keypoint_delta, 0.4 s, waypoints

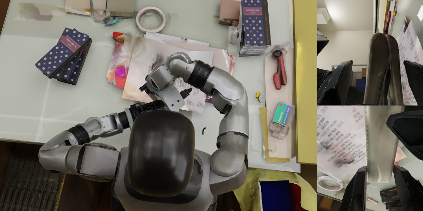R -15 1049 417, -15 96 23, -77 2 -63, 30. L 16 1070 365, 94 2 34, -3 100 3, 62. Camera 1166, 0 95 33, 100 0 0

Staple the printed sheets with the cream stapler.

R500500500477500481524498520 L413479488488518513498509515
